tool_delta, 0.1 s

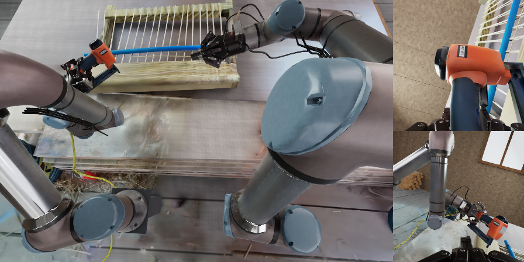R -17 493 463, -96 24 -15, -22 -27 94, 0. L -510 619 545, -1 20 98, 32 93 -19, 43. Camera 866, -2 94 34, 100 2 0

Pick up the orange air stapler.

R500500500500500500499 L494501490509504520460
